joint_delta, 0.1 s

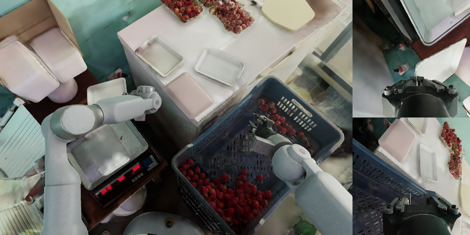R joints -95 -34 53 117 54 -24 -13, 556 -248 378, 69 23 -68, 72 -20 66, 30. L joints 147 71 -65 -71 19 -10 61, 654 311 140, 35 52 -78, -32 85 42, 4. Camera 156 -39 1283, 36 7 -93, 20 -98 0

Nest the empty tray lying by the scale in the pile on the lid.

R516509490507493500491501 L505494489500509497507497
